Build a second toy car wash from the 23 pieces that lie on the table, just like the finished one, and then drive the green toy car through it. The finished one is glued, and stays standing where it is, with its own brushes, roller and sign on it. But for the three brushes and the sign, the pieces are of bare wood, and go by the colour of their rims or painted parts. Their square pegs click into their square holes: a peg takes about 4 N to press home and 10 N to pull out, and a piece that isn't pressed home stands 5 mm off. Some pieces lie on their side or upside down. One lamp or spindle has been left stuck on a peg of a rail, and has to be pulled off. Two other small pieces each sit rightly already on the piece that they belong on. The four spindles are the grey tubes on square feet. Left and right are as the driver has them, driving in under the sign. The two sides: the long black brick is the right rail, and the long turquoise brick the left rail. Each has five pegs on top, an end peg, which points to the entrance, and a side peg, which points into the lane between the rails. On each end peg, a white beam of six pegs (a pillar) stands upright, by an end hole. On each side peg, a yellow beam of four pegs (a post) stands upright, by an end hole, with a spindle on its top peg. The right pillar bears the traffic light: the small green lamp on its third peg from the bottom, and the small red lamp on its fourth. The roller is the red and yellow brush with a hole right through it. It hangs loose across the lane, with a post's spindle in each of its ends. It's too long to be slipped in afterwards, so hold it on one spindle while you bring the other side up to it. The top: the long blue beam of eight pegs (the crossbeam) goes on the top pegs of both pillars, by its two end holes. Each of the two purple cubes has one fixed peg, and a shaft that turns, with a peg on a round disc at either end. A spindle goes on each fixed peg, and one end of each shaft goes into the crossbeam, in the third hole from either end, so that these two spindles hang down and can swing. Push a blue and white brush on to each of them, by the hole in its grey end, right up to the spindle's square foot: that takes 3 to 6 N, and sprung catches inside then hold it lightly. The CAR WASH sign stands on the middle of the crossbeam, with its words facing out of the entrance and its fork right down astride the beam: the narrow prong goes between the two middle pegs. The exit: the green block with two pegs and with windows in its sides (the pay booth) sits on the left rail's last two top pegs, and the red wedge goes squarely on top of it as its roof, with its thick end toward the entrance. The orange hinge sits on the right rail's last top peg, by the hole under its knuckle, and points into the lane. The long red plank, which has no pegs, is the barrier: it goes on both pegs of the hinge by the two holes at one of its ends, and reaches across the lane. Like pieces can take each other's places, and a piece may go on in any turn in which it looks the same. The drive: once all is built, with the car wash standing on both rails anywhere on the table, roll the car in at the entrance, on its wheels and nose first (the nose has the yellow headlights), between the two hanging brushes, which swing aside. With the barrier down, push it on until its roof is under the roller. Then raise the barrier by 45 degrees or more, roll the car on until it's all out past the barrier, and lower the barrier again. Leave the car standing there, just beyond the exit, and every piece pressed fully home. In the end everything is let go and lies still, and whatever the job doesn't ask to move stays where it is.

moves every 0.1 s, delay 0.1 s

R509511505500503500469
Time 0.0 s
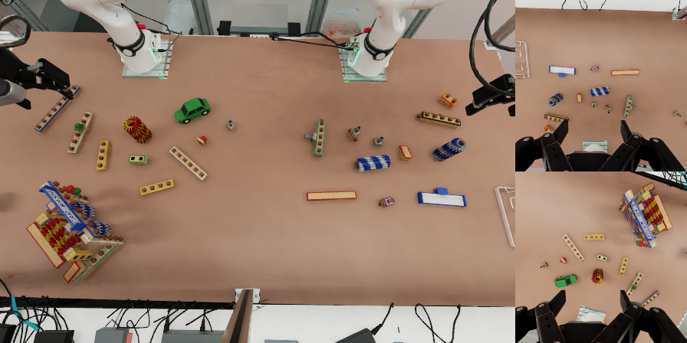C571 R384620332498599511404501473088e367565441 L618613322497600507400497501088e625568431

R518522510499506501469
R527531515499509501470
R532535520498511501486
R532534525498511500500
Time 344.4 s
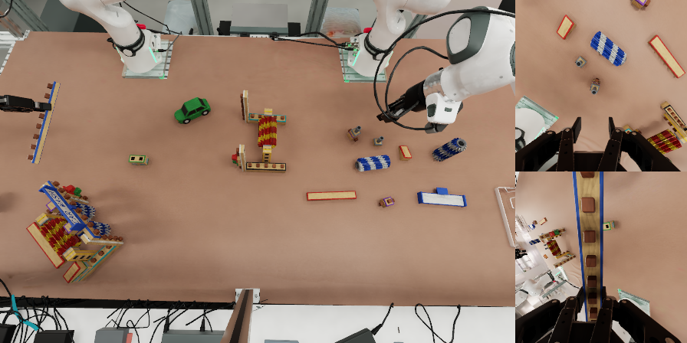C571 R340662357567568531426562525032e360574422 L603676363478595524428501431050e630563455

hold
R513500493499500498490
R527500487498499495490
R539500482498499492490
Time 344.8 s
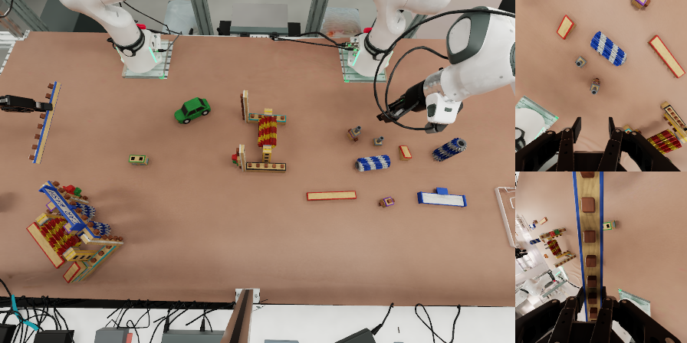C571 R342662356568567530427564524032e361574422 L603676363478595524428501431050e630563455

R532501485498499494490
R533502487499499493490
R535501488499499492490
R540501486499499491490
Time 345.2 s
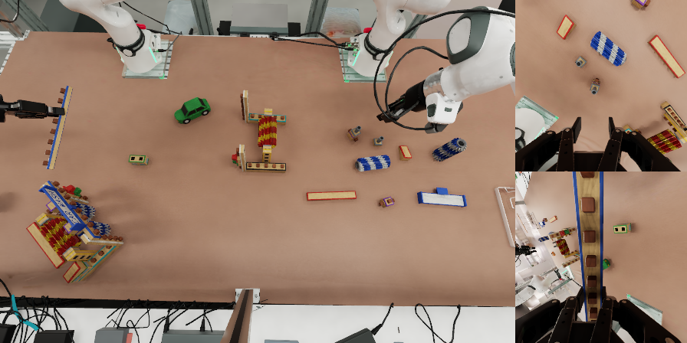C571 R354662352572562530432570522032e362574421 L603676363478595524428501431050e630563455

R531502490499499493490
R533502492499499493490
R535503493499499492490
R541503492498500491490
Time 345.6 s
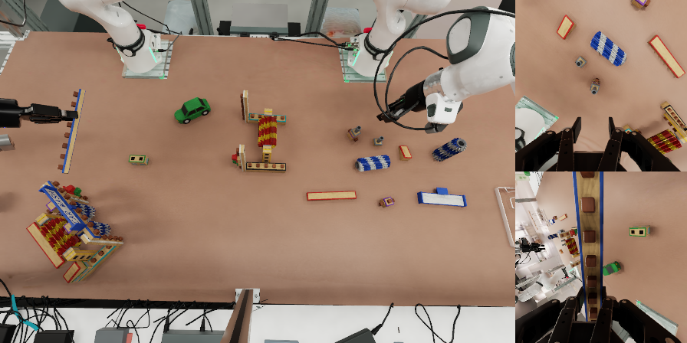C571 R365661349577557530437575520032e364574421 L603676363478595524428501431050e630563455

R532503494499500493490
R534503496498500493490
R536503496498500493490
R542502497497501491490
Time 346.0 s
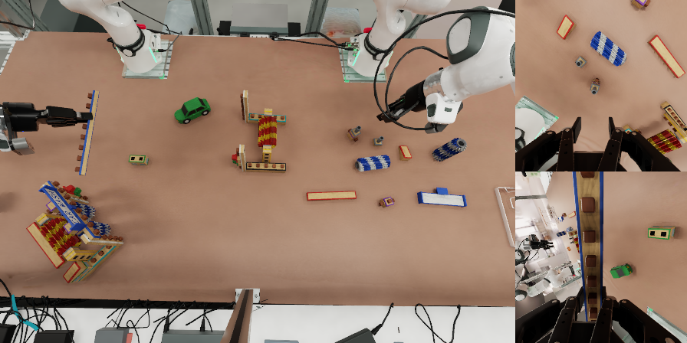C571 R377661348581550531443580519032e366574421 L603676363478595524428501431050e630563455

R532502498497501493490
R533502500497501493490
R535502501496501492490
R541501502495501491490
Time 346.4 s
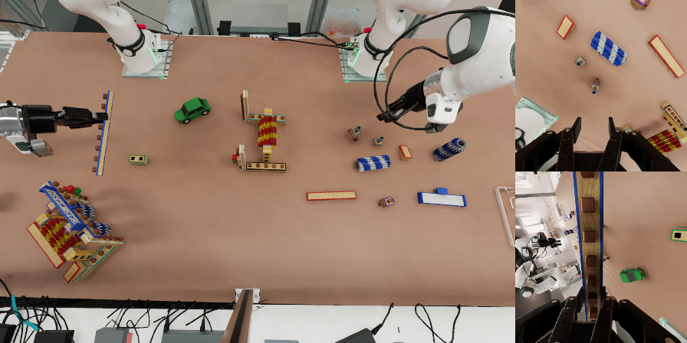C571 R389661348584544531449584518032e367573422 L603676363478595524428501431050e630563455

R532503502496500493490
R534503505495500492490
R535503506495501491490e498495509
R540503507494501490490
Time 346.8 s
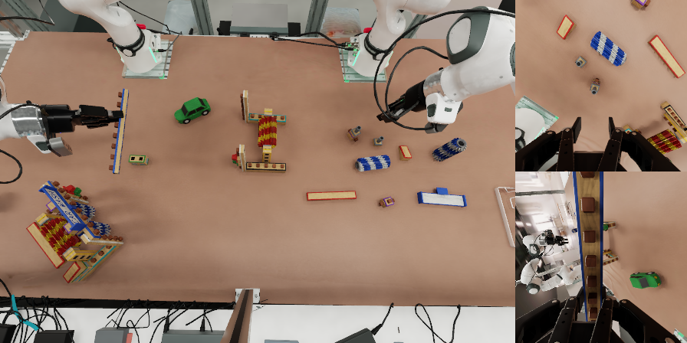C571 R401661350587538531456588516032e368572425 L603676363478595524428501431050e630563455

R530503506495501492490
R530502508495501492490
R531501508495502491490
R536502510494502490490
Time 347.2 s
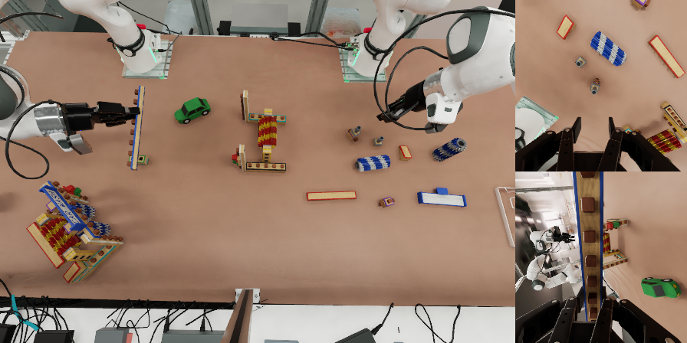C571 R412661353590532530463592514032e369571427 L603676363478595524428501431050e630563455

R529503508495502493490
R531504510495502493490
R533503511494502492490
R537502513494502490490
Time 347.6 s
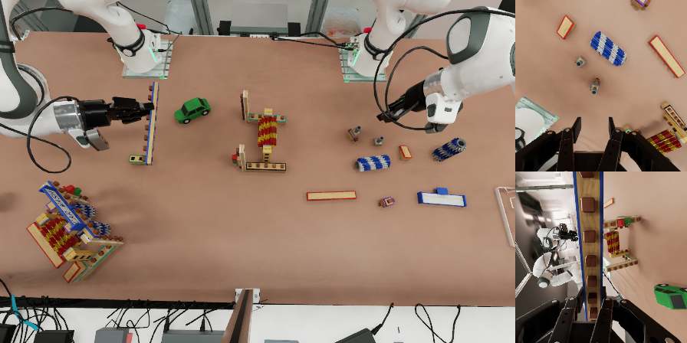C571 R423660357592525529470595512032e369570429 L603676363478595524428501431050e630563455

R528503510494502493490
R529505512494502493490
R531505512494503492490
R536505515494503491490
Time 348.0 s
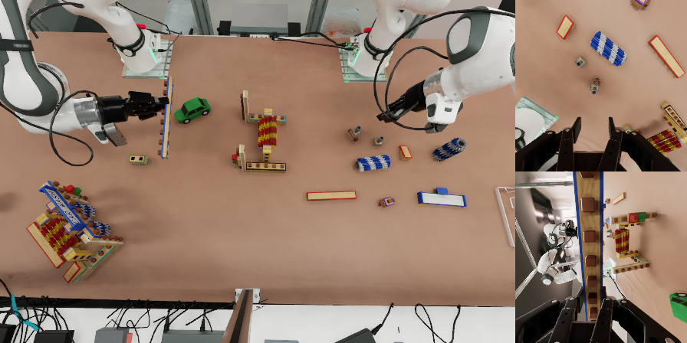C571 R434660362594519529478597509032e371569431 L603676363478595524428501431050e630563455

R527505511495503493490
R527511513495503493490
R527516512494503492490
R530520514494504491490
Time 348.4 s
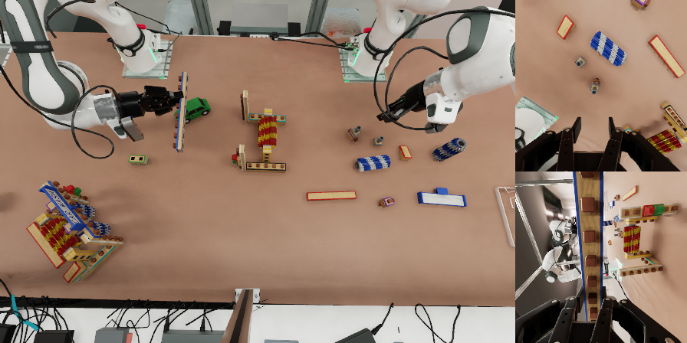C571 R444661368595511527486599507032e372569432 L603676363478595524428501431050e630563455

R523520510495503494490
R520530508495503494490
R517538505494503493490
R516544504494504492490
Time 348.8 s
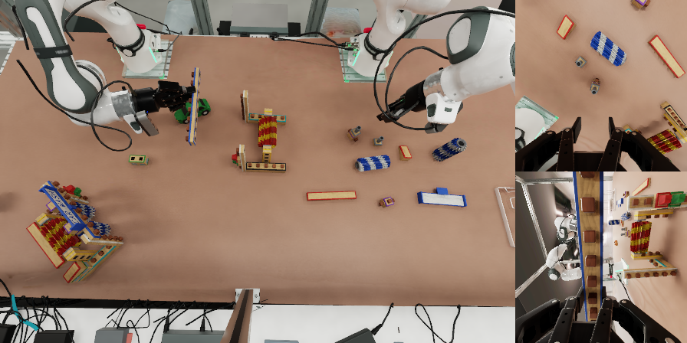C571 R452665373597505525493600504032e376570431 L603676363478595524428501431050e630563455

R512540503495503493490
R510538501497502495490
R507533498497501497490
R506529495497501498490
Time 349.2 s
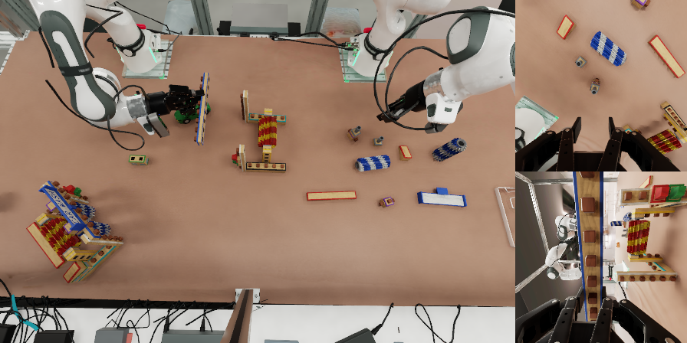C571 R456674377597501524498600502032e381573426 L603676363478595524428501431050e630563455

R505525494497501498490
R504521492497501498490
R503520491497501498490
R503520490497501498490
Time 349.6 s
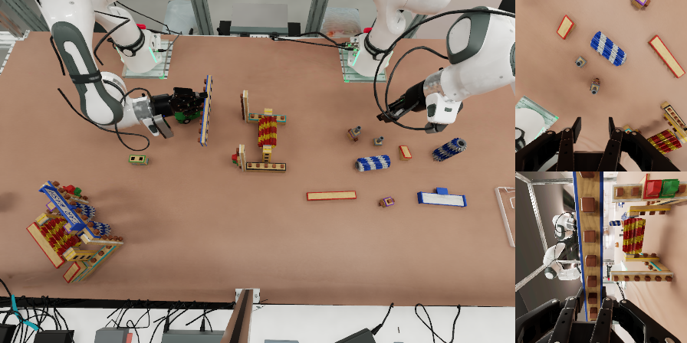C571 R457678378597501524498600502032e383575423 L603676363478595524428501431050e630563455

R503520490497501498490
R503521490497501498490
R503521490
R503519490
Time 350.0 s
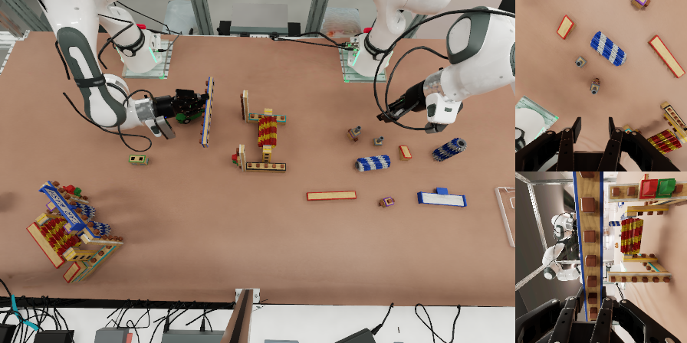C571 R458681378597501523499600502032e385577421 L603676363478595524428501431050e630563455

R502516490
R501513490
R500512490
R500511490
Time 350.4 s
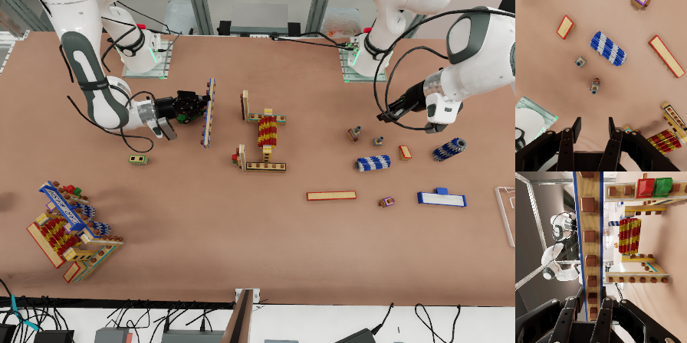C571 R458682378597500523499600501032e386578420 L603676363478595524428501431050e630563455

R499511491
R498510494
R498507496
R497502497
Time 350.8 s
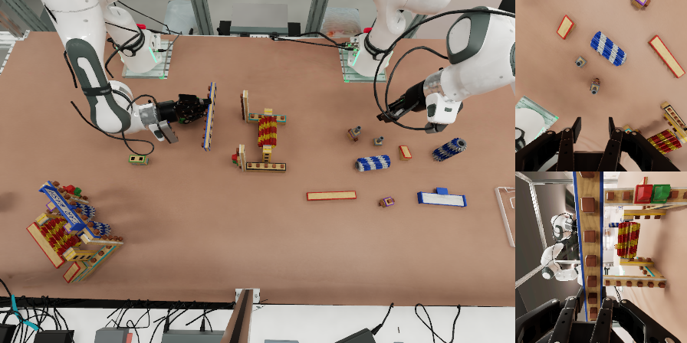C571 R459685376597500523500600499032e388580417 L603676363478595524428501431050e630563455

R497498498
R497495499
R498495500
R499496501
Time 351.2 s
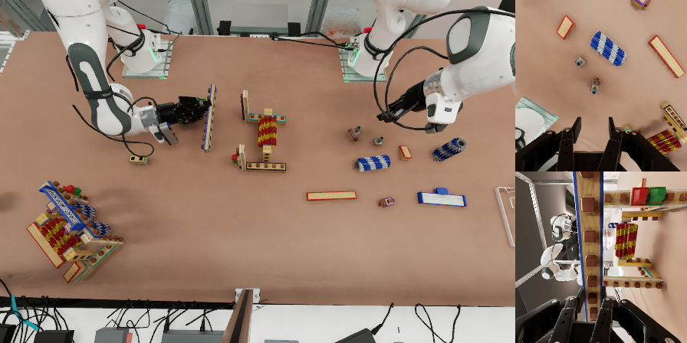C571 R458686375597500523500600499032e388581416 L603676363478595524428501431050e630563455

R499496502
R500496502
R500496502
R500496502
R500497503
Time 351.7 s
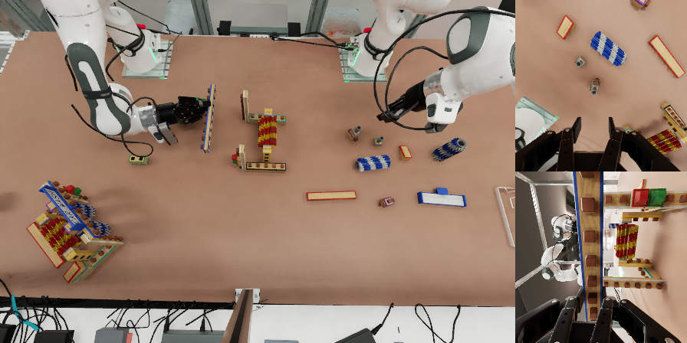C571 R458685375597500523501600499032e388581417 L603676363478595524428501431050e630563455

R499499503
R499500503
R499501503
R499501502
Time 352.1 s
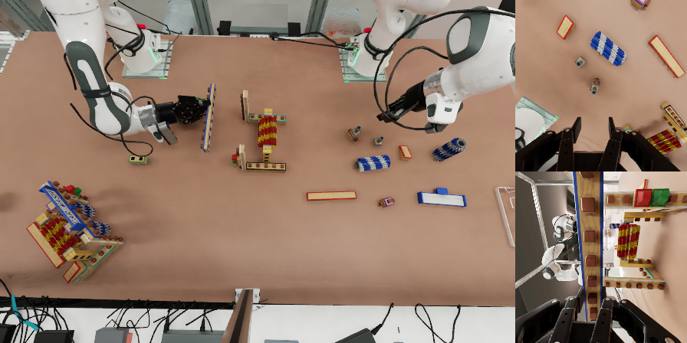C571 R458684375597499522501600499032e388581417 L603676363478595524428501431050e630563455

hold
hold
hold
hold
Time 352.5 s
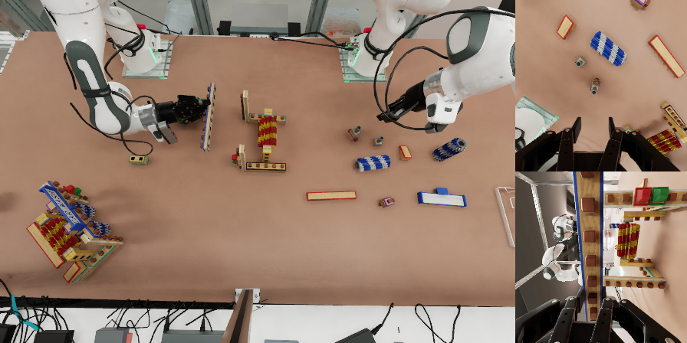C571 R458685376597499522501600500032e387581417 L603676363478595524428501431050e630563455

R506504500 L485500500498502500530
R513507500 L471501499496505500530
R519509500500501501490 L457501498494507499529
R523511498 L449501496493508499517
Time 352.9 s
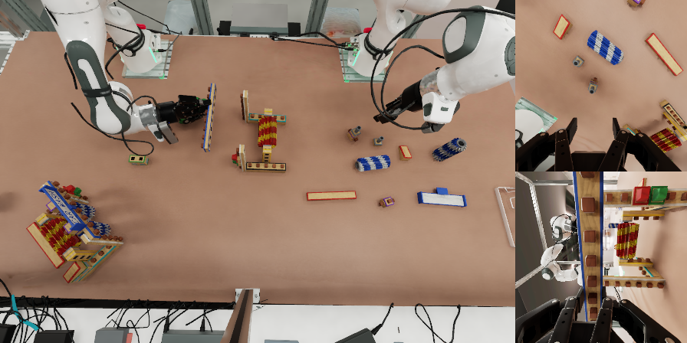C571 R459685376597500523500600500032e388581417 L598676362479595522425499434076e629563456

R526512495 L447501493493507499500
R527514494500503499490 L448501491493505500500
R522513494 L463501492496502500500
R522515494 L463503493496502500500
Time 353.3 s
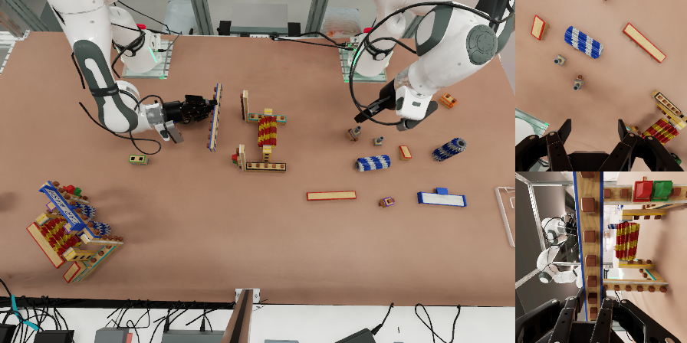C571 R465686376598500521500600500032e389581418 L584676361482597515419494442080e628563456

R523518493 L460504494496503500500
R525520492500502500490 L452505494496504500500
R522519493 L460506495498502500500
R522517494 L458507496498502499500
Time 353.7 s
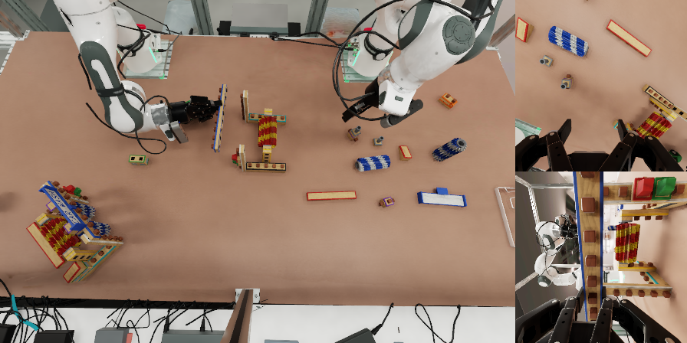C571 R469688376598500519500600501032e391582417 L574675360484598511415491448080e626563456

R521515494 L455507495497503499500
R522514492 L449506494496504499500
R519513493 L458505494497503499500
R518513493 L457505495497503498500
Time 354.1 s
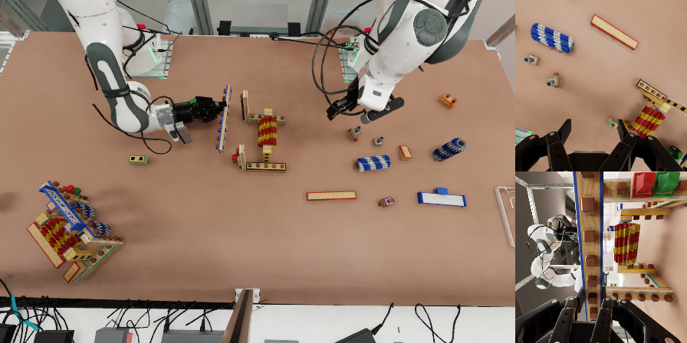C571 R472688376598500519500600500032e392583417 L562676361484599506412489454080e624563455

R517513493 L456506495497503498500
R517513493 L451506496496505497500
R515513493 L461506495497503497500
R515513494 L460507496497504496500
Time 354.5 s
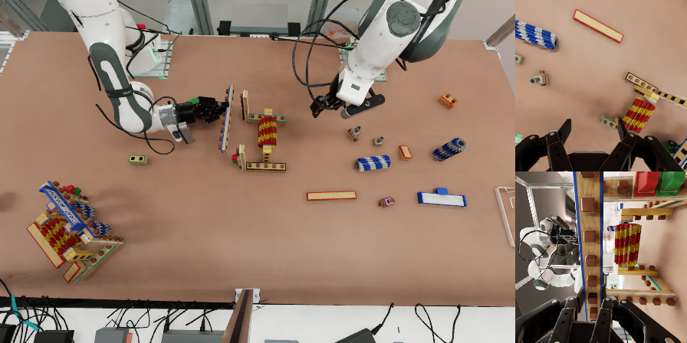C571 R474688376598500519500600500032e393583417 L550676363484599503410487460080e621563454

R514513494 L460507497496504495500
R515512494 L454507498495505495500
R514512494 L462507497496504496500
R513512494 L460507500496504496500
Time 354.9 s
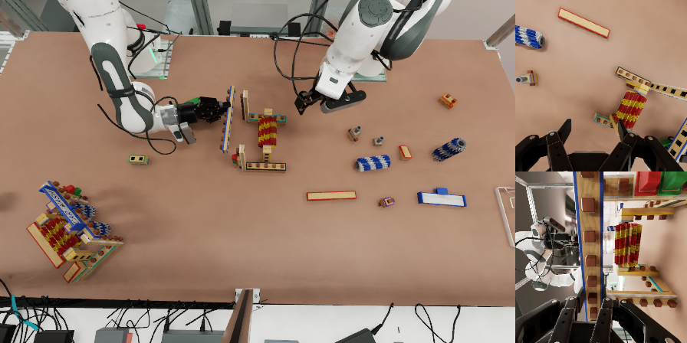C571 R475689376598500519500600500032e394583417 L539676365486599499407487466080e618564452

R512513494 L459508501496504495500
R511513494 L454507503495505495500
R509512496 L462507501496504496500
R506510497 L459508503496504496500
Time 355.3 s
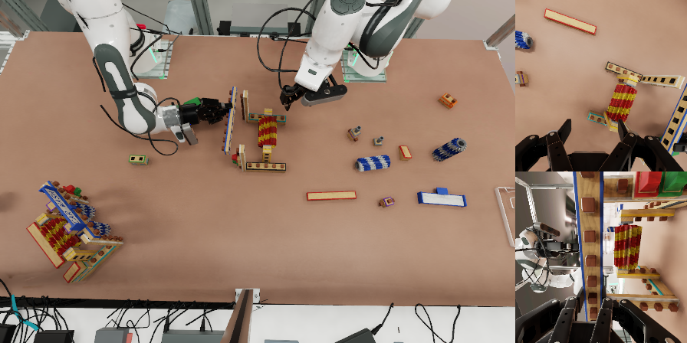C571 R478690375598500519500600500032e395585417 L529676368488599495405487473080e615564451

R502505498 L459508505496504496500
L453508508495505495500
R497496499 L461508505496504496500
R497494500 L460508507496504496500
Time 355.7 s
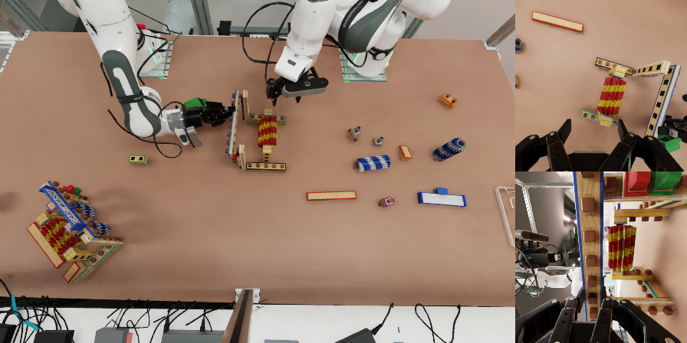C571 R479693374598501519499600500032e397587415 L519676373491599490403489480080e611565449

R497495501 L459508508496504496500
R498496502 L455508511495505496500
R499497503 L462508508496503497500
R499497503 L462508513496504496500
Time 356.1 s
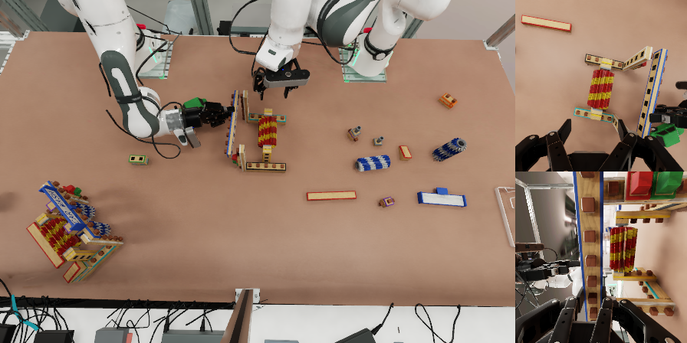C571 R478692374598500519500600500032e397587415 L509676378493599486401491487080e607566448

R499498503 L463509516496504496500
R499498503 L460508521495505495500
R499498503 L457508526495506495500
R499498503 L458508527495506494500
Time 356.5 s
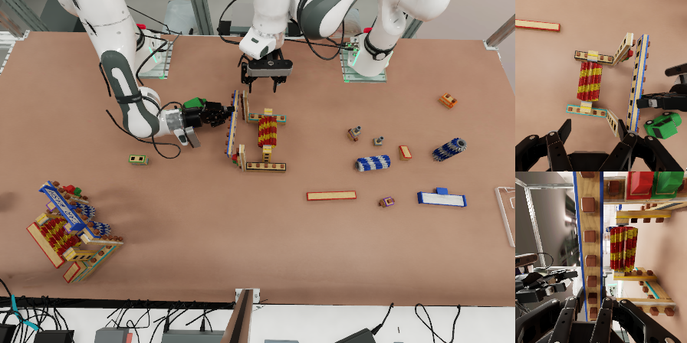C571 R478692374598500519500600500032e397587415 L500676385493598481400492495080e604567447

R499498502 L462508524496505494500
R499498502 L472508515497502494500
L474509507498501495500
L476510501498501495500
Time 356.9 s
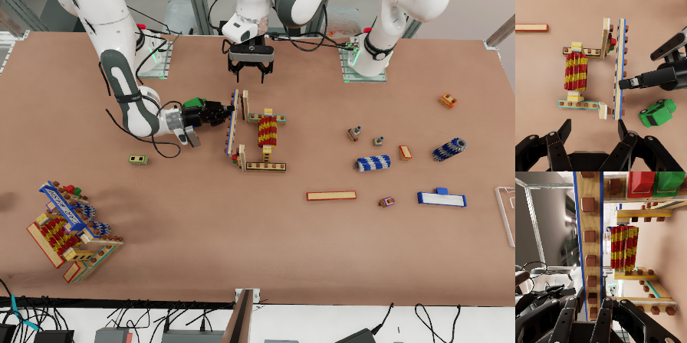C571 R478692375598500519500600501032e397586416 L491677393495597477400495502080e599569447

L476510499498501495500
L477511499498500495500
L481510499498499496500
L486512497499498496500
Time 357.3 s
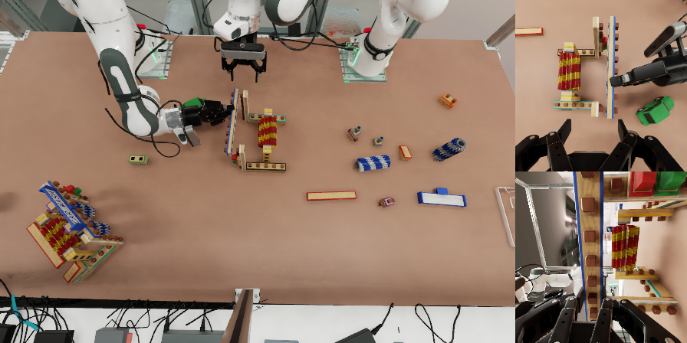C571 R478691375598499519500600501032e397586416 L486678394496597475400497505080e596570445

L490514495500498497500
R500502499 L493515493500497497500
L494516492500497497500
L494516492499497498500
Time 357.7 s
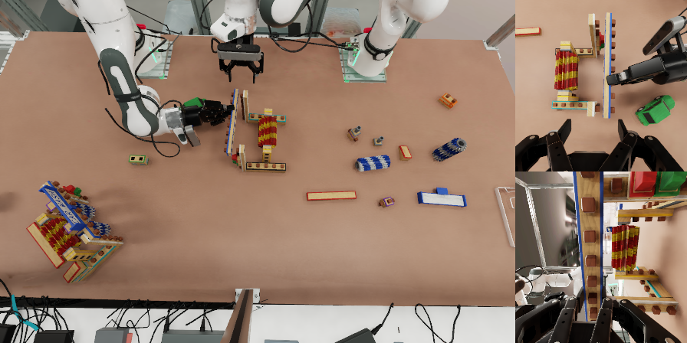C571 R478691375598500519500600500032e397586416 L486680394497597475400499506080e594571444

L493514492499497498500
L493511492499497499500
L492509493
L492507493
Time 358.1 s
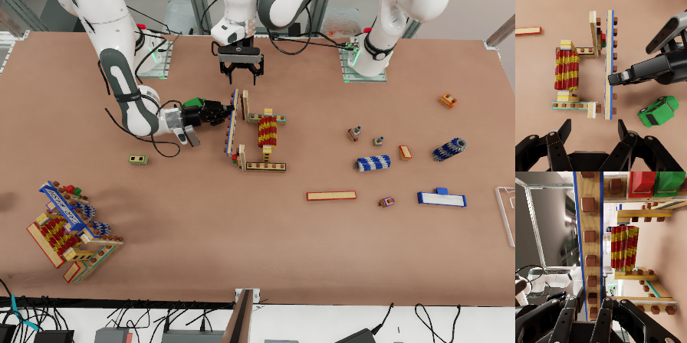C571 R478692375598500519500600500032e397586416 L486682394498597474400500505080e593572444

L492507493
L492507493
L492507494
L494506496
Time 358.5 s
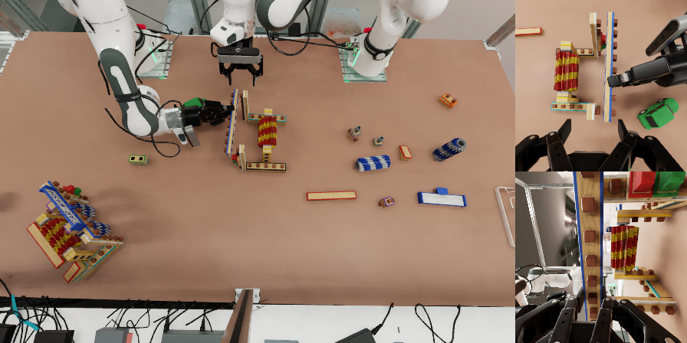C571 R478692375598500519500600500032e397586416 L485682393498596473400499504080e592572443

L497504498
hold
L502498501
L503496502
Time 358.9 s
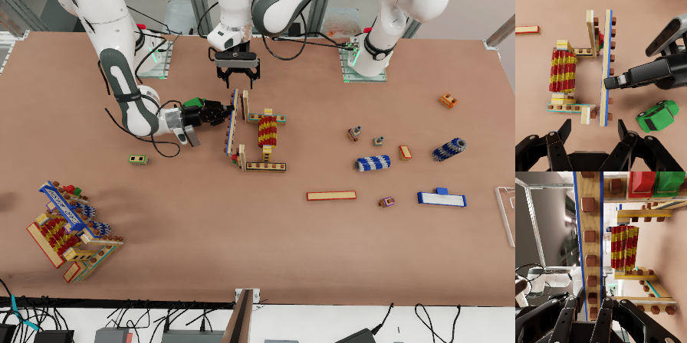C571 R478692375598500519500600500032e397586416 L483684392498597474400499503080e590574441

L504497502
L504497501
L504498501
L504497500
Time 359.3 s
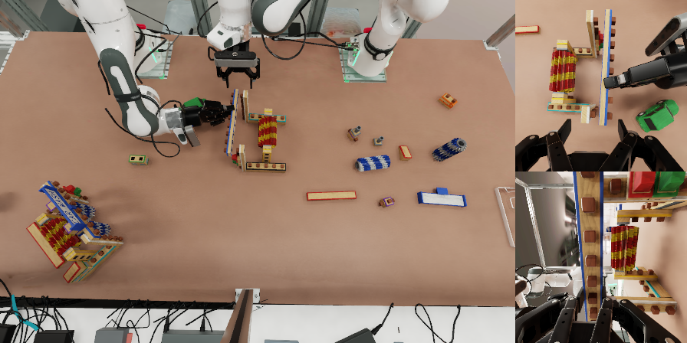C571 R478692375598500519500600500032e397586416 L483684392499597474400500503080e590574441

L503497500
L503498500
L502499501
L502500501
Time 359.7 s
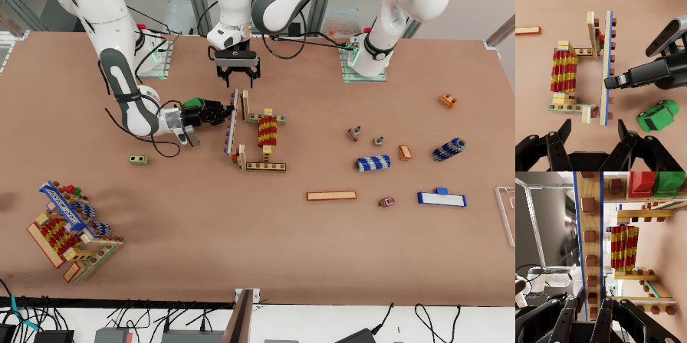C571 R478692375598500519500600500032e397586416 L483683392499597474400500503080e590574441

L502501501
L502501501
L502501501
L502501501
L502501501
hold
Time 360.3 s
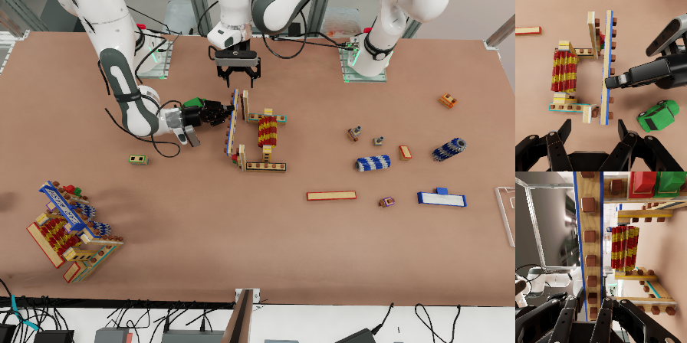C571 R478691374598500519500600500032e397586416 L484684392499597474400500503080e591573442

hold
hold
hold
hold
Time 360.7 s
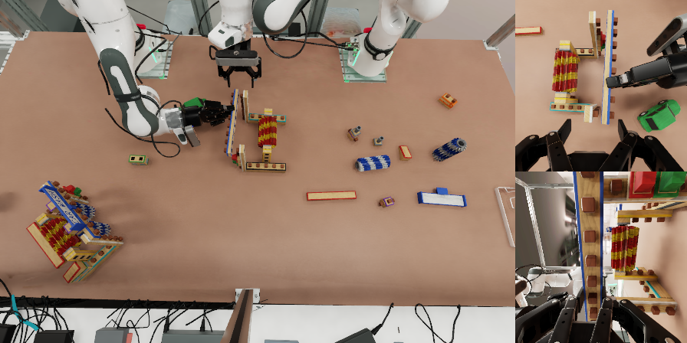C571 R478692375598500519500600500032e397586416 L484683392500596474400500503080e591573442

hold
hold
R501501499
R501500499
R502500499
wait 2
R501500500
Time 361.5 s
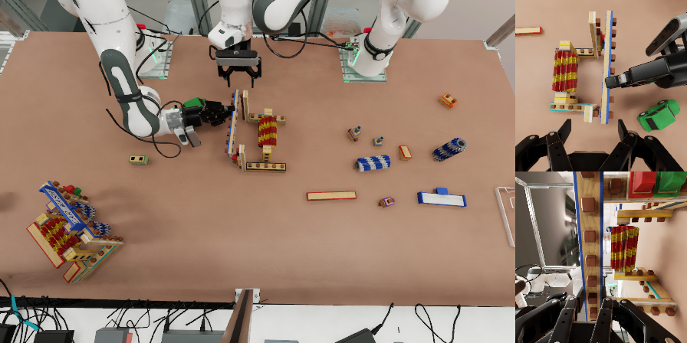C571 R479692374598500519500600500032e397586416 L484683392499596474400500503080e591573442

hold
R501500500
hold
R502499499
R502499499
R502499499
R502500499
R502500499
R502500499
R502500499
R502500499
R502500499
R502500499
R502500498
R502500499
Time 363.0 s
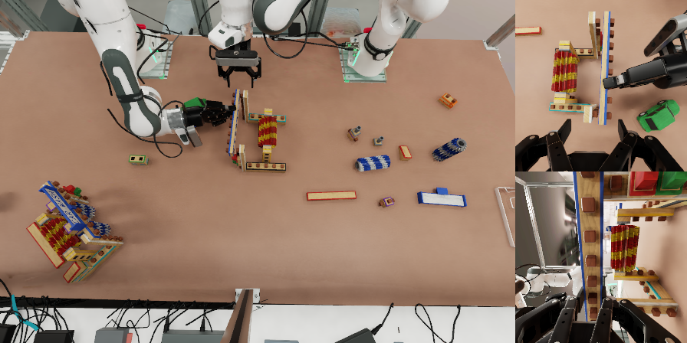C571 R480692375598500519500600500032e397586416 L484683392499596474400500503080e591573442

R502500499
R502500500
R502500500
R502501500
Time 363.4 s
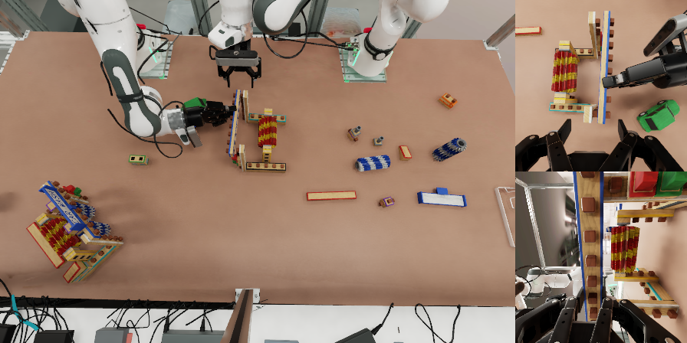C571 R480692374598500519500600500032e397587416 L484683392499596474400500503080e591573442

R502501500
R502501501
R502501501
hold
hold
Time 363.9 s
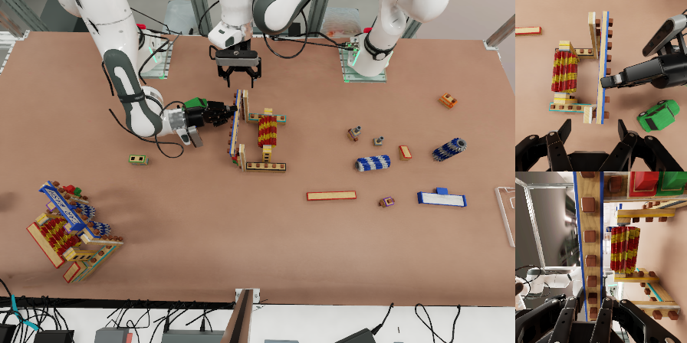C571 R481692374598500519500600500032e398587416 L484683392499596474400500503080e591573442

R500501500
R500501500
R501501500
R502501500
R502501500
R502500500
R502500500
R502500499
R502500499
R502500500
R502500500
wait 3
